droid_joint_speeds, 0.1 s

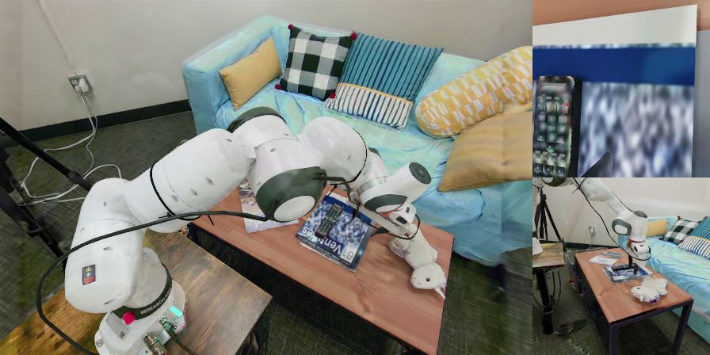R joints -41 55 9 -83 8 133 2, 579 -359 517, 2 19 -98, 0 -98 -19, 79. Camera -65 -383 1369, 57 37 -73, 56 -83 1

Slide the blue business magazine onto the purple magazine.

[0.02, -0.05, 0.01, -0.13, 0.01, 0.08, 0.03, 0.00]
